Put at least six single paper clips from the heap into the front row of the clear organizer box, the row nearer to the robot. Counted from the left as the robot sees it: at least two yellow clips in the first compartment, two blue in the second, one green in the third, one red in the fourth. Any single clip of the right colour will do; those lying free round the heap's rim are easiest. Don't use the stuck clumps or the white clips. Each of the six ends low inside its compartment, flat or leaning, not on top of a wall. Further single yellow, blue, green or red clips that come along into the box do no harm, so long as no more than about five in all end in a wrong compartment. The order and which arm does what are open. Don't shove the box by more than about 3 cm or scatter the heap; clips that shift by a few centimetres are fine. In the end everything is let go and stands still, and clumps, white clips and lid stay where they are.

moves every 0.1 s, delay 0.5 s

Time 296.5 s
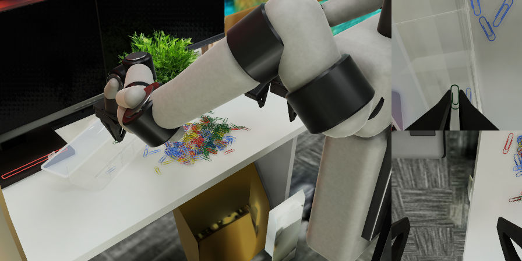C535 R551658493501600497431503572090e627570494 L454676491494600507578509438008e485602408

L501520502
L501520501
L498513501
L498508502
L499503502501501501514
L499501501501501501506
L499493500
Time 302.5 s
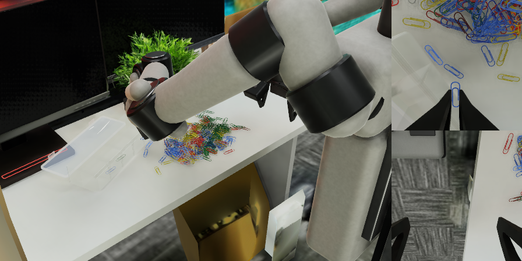C535 R551658493501600497431503572090e627570494 L467677494499600501558502419008e486601409

L489500489499494498500
L490500490500494498500
L489499490500494499500
L490500489499495499500
L493500493500496499500
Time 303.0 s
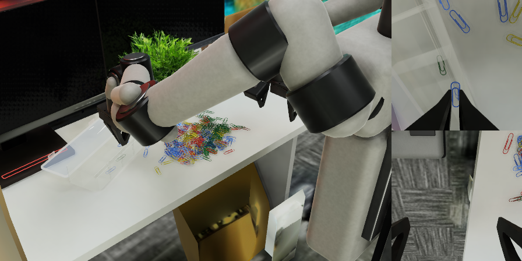C535 R551658493501600497431503572090e627570494 L456675485499600500570501428008e483599404

L494499495500496499500
L494500494500496499500
L494500493499496499500
L494500493499496499500
L494500493500496499500
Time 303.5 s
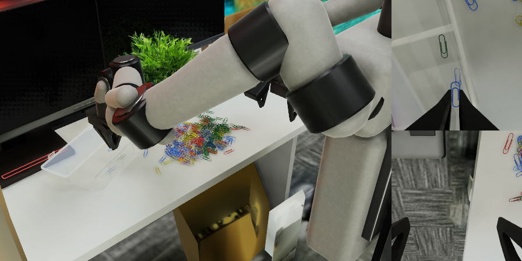C535 R551658493501600497431503572090e627570494 L452675482499600500574501432008e482599402

L496499495500497499500
L498500496
hold
hold
hold
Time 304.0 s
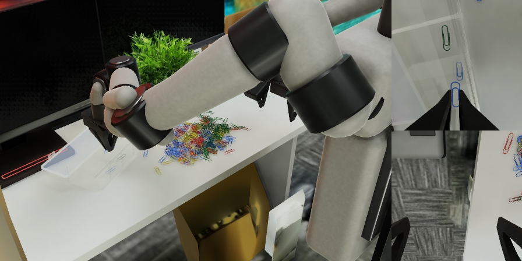C535 R551658493501600497431503572090e627570494 L449675481499600500576500435008e482599402

hold
hold
hold
R501499501 L500509500
R502498502 L501518500
R504496503 L501523499
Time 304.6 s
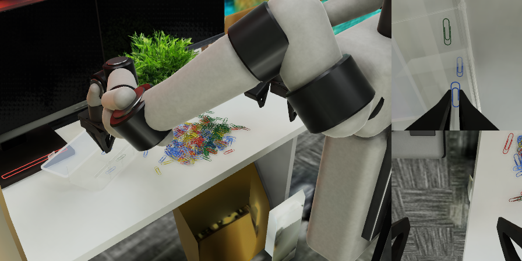C535 R551658493501600497431503572090e627569494 L448675479500600500577500437008e482599401

R505494504 L502522500
R506493505e503482494 L499512502
R506490506e503479492 L498506502
R506489512 L498502502500501501514
R505488511 L498501501500501501505
R508491508 L498493501
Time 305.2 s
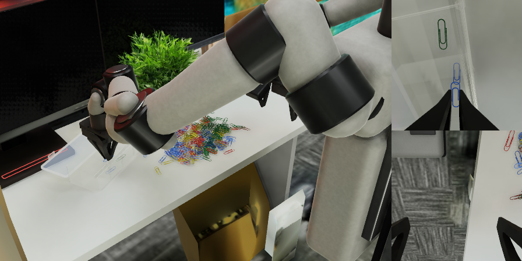C535 R553657494502600497431503573090e628568493 L449683479501600499578499438008e483602402

R508490508 L498485501
R507490508e505484491 L502476502500502501506
R507490508e504483490 L505469502500503501506
R506490510 L519478505500505500500
R503490509 L529490506499505500500
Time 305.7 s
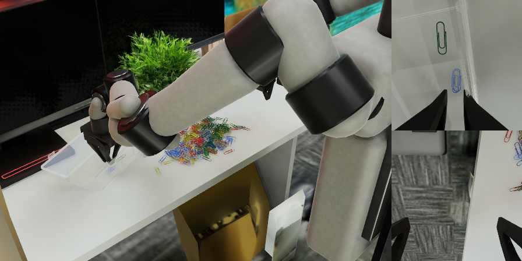C535 R556653496502600497431503572090e630561490 L449684479501600499578499438013e483602403

R506494507 L532498506499504500500
R506495506 L534501506499504499500
R506494505 L535500509499504499500
R506493507 L540501510499505499500
R504495506 L530500507500504500500
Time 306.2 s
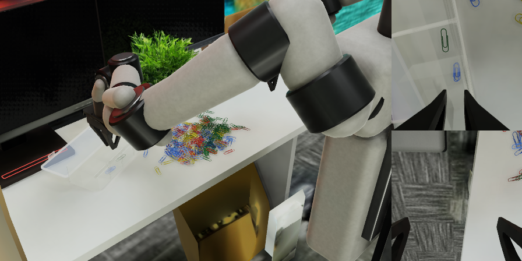C535 R559649499501600497430503572090e633556486 L454673482499600501575501434018e481599401

R503495505e500491494 L528499507500503500500
R504494505e500490493 L530500507500503500500
R502492507 L538501510500505500500
R499493506 L528498510501504501500
R503495504 L526499508500504501500
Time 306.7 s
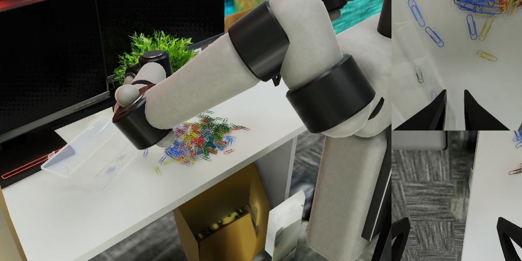C535 R561647501502600497431503572090e635553484 L471673485501600500571499430018e483599402

R505494506 L528499508500504501500
R505493507 L537500511500505501500
R504495506 L529498510501504501500
R504495505 L527498509500504501500
R504494506 L528498508500503501500
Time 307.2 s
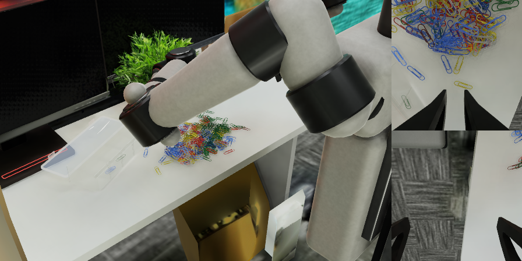C535 R563645503502600497431504572090e636551482 L484674488501600499569499428018e485601406

R505493508 L537500510500504501500
R504495507 L526499508500504501500
R504495506 L526499507500504500500
R504494506e501493494 L528500507500503501500
R505492507e502493493 L536501509500504501500
